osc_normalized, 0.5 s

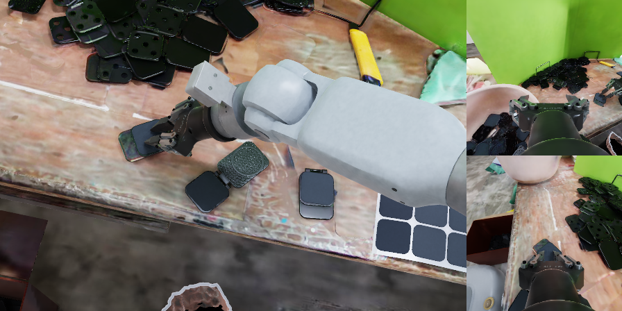R 546 90 22, 12 59 -79, 98 -21 0, 24. L 541 442 242, 75 -30 -59, -39 -92 -3, 101. Camera 160 4 855, 41 -6 -91, 12 -99 11

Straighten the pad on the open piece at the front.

[-0.040, -0.194, 0.316, 0.008, -0.010, 0.009, -0.49, 0.000, 0.000, 0.000, 0.000, 0.000, 0.000, -1.00]
